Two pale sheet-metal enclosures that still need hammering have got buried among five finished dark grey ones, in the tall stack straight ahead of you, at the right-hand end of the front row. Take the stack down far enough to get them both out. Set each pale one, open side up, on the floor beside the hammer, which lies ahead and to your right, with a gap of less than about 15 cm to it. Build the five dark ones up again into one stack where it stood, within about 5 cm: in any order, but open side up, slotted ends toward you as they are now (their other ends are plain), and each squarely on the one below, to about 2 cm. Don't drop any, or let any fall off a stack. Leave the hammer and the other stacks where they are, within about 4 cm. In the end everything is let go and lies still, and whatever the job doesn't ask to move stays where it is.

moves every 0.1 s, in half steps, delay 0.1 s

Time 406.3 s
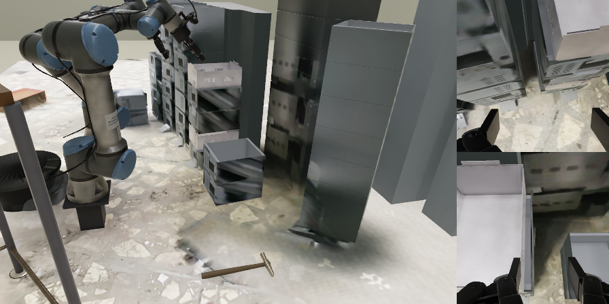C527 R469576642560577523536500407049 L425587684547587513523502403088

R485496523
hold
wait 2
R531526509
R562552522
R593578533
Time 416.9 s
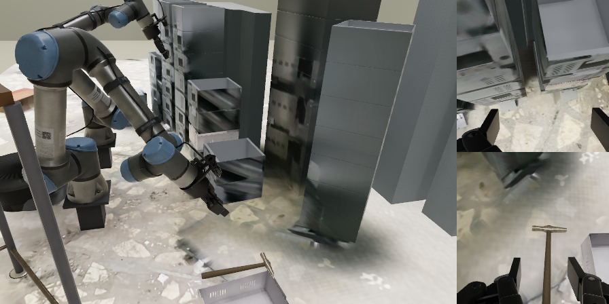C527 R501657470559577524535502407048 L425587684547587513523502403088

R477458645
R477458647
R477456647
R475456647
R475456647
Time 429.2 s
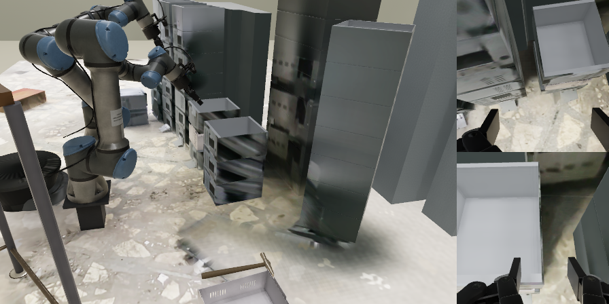C527 R474633643560577523536500407048 L425587684547587513523502403088

R594572535
R586566533498500499488
R573556527498500499488
R553538519500500500483
R542530514502500501494
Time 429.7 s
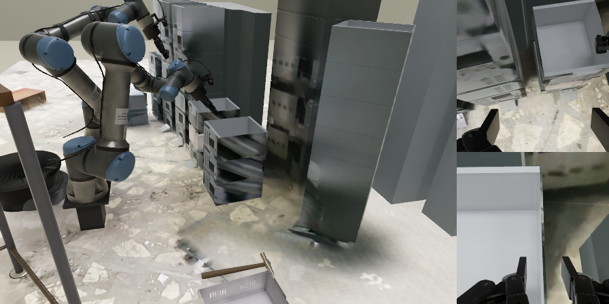C527 R492647650560577523536500407036 L425587684547587513523502403088

R523516508500500500464
R513508506500500500469
R504500501500500500470
R502500501500500500487
hold
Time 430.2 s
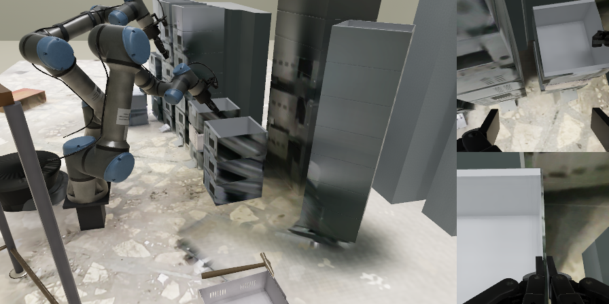C527 R494649651560577523536500407005 L425587684547587513523502403088

hold
R502486501504500501500
R500472500508500502496
R500448500510500503496
R499434502508500502496
R501450502
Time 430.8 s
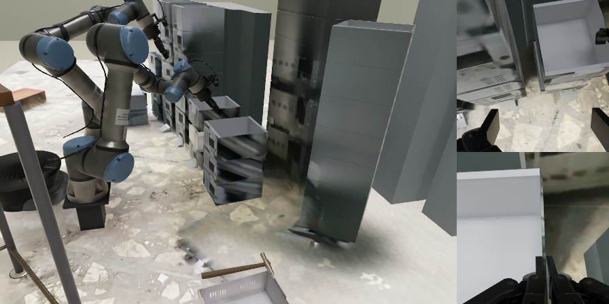C527 R494645651559577525536503407005 L425587684547587513523502403088

R501474502
R502494501
R502494501
R502494501
R502494501
R501494502
R499494502
R500496500
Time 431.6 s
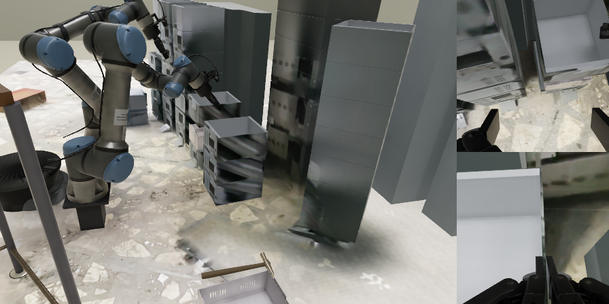C527 R495640651558577526536505407005 L425587684547587513523502403088

hold
hold
hold
R508470473
R518436445
R529402413
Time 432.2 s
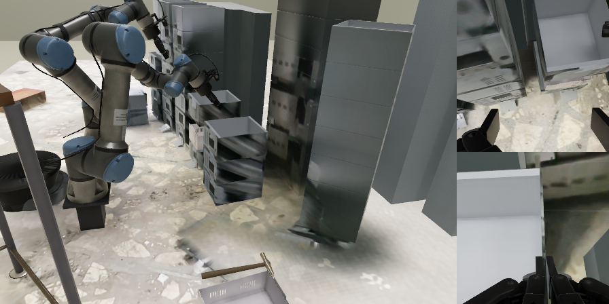C527 R495637649558577527536505407005 L425587684547587513523502403088

R532394403
R536390394
R538392390
R540402382
R540408380
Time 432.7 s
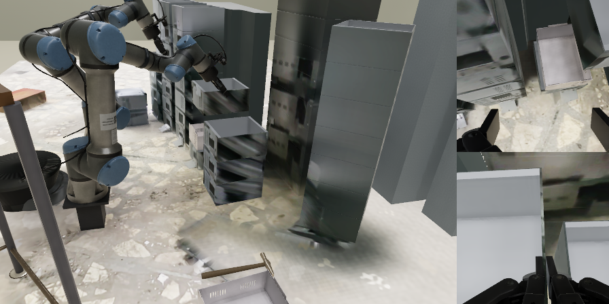C527 R504611623558577527536505407005 L425587684547587513523502403088

R543424371
R547434366
R547464355
R550486354
R546526361
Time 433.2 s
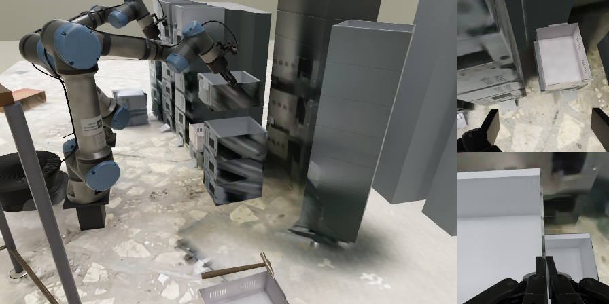C527 R515598591558577527536505407005 L425587684547587513523502403088

R542548373
R527570412
R518576445
R507570481
R505558491498502499496
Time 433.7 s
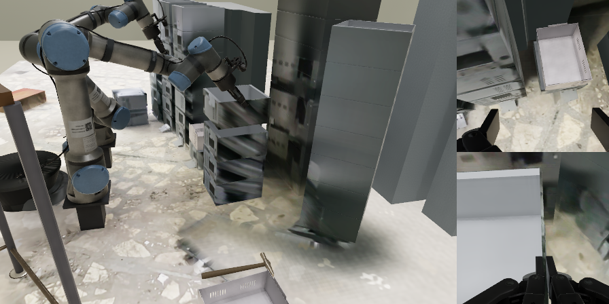C527 R521611572559576527536505407005 L425587684547587513523502403088

R500542500496502499496
R500536500492502498496
R499520502
R499512502
R498508499
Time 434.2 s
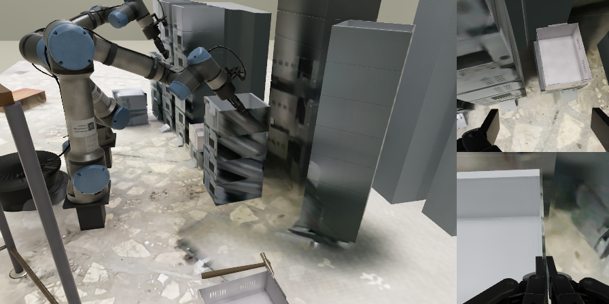C527 R521617572560576524535501406005 L425587684547587513523502403088

R498508499
R500508500
R500508500
R498506499
R498506499
R498506499
R498506499
R498506499
R498506499
R498506499
R498506499499500502540
R498504499499500502540
R481470493499500502540
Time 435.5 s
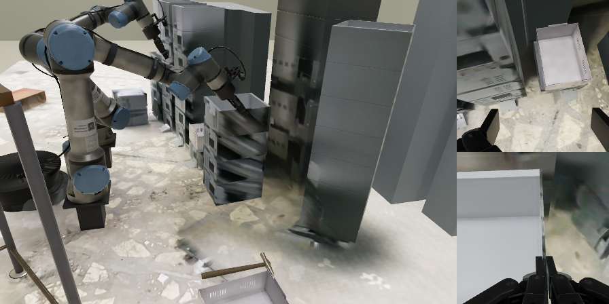C527 R521617572560576524535501406018 L425587684547587513523502403088

R466434488499500502530
R457410492500500500517
R458416501
R449422533
R440422564
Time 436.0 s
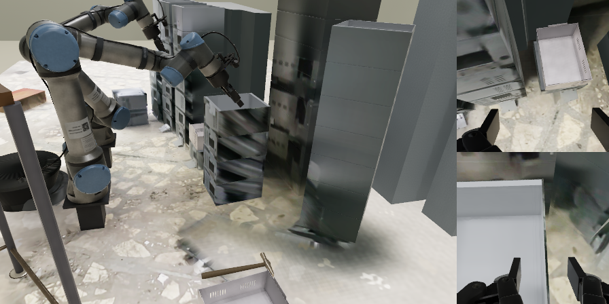C527 R512602572559577523535501406048 L425587684547587513523502403088

R430438599
R426450612
R425474624
R427484627
R427508627499498498500
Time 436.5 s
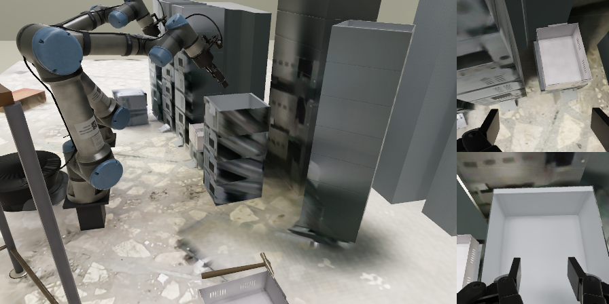C527 R495593598559577523535501406048 L425587684547587513523502403088

R427520627
R430548621
R433562618
R438582607
R442592600
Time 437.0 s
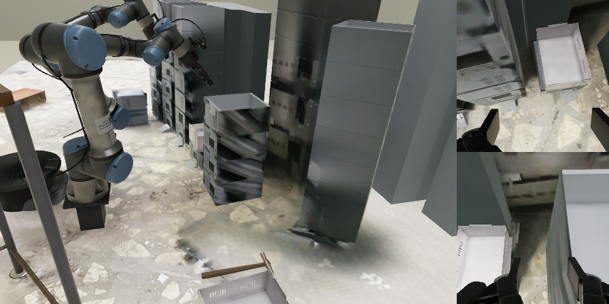C527 R479603625560576523536500407048 L425587684547587513523502403088

R451612584
R456620575
R465632559
R469638549
R478644533
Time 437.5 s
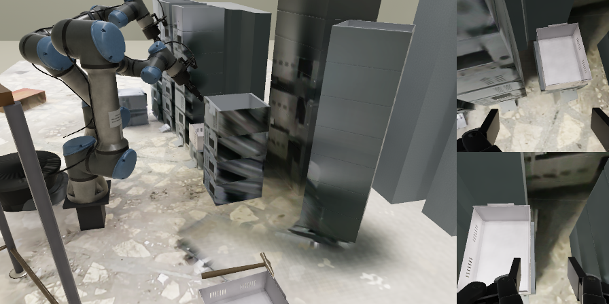C527 R470627641560576523536500407048 L425587684547587513523502403088

R482646526
R492632514
R495620509
R499568502
R498530499
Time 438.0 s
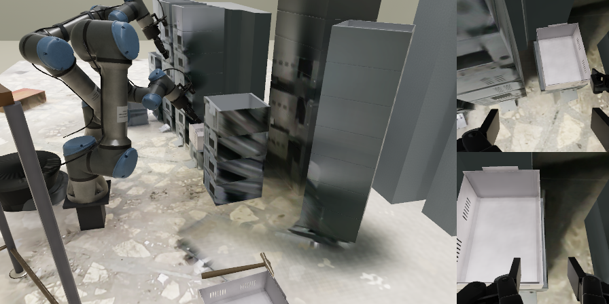C527 R468657645560577523536500407048 L425587684547587513523502403088

hold
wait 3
R532524511
R562552522
R593576533
R596582534
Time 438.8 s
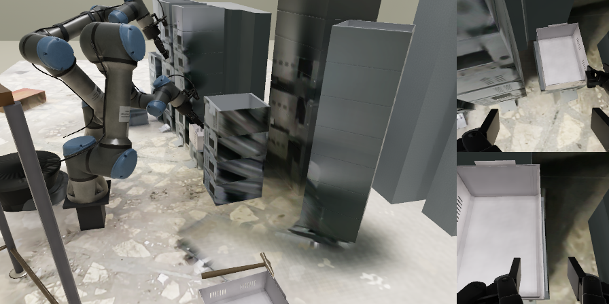C527 R474665648560576523536500407048 L425587684547587513523502403088

R589574530500498500488
R574564525500498500488
R553546517500500500483
R544536515498500501494
R524520509500500500464
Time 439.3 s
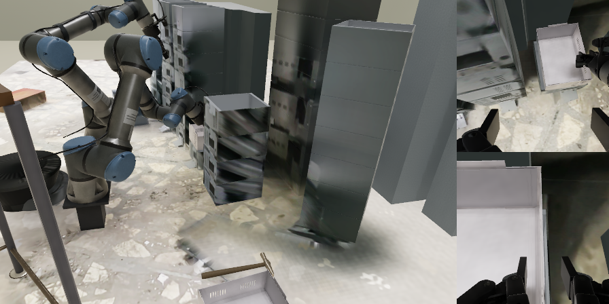C527 R492680654560577523536500407032 L425587684547587513523502403088

R513512506500500500469
R502504501500500500470
R500504500498500501487
hold
hold
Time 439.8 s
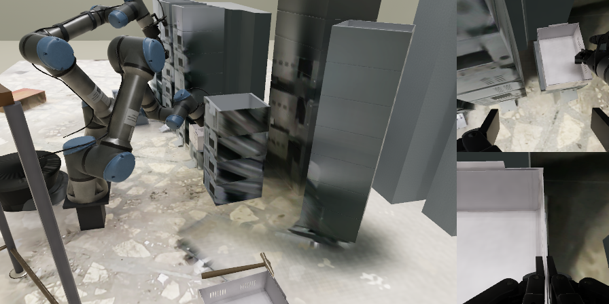C527 R494681654560577523536500407005 L425587684547587513523502403088

R500490500504500501500
R500476500508500502496
R500452500508500502496
R502436501506500502496
R502408501
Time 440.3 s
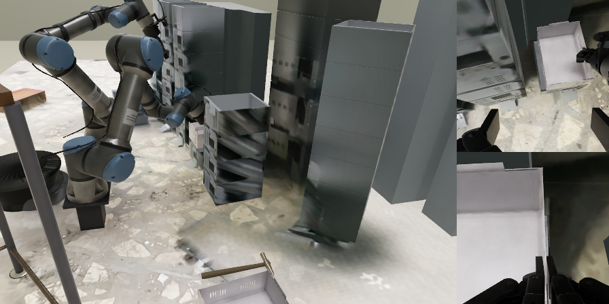C527 R494676654559577525536503407005 L425587684547587513523502403088

R503386503
R503356503
R503342503
R503332503
R501332502
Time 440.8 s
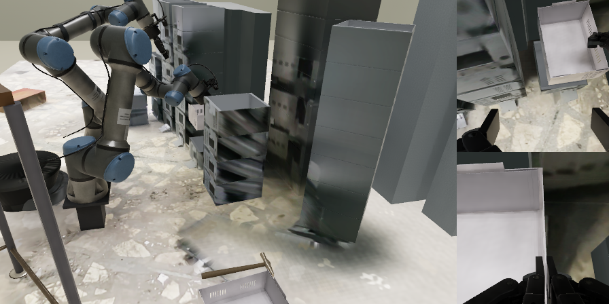C527 R494644654558577526536503407005 L425587684547587513523502403088

R502348501
R502362501
R501420502
R501462502
R502496501
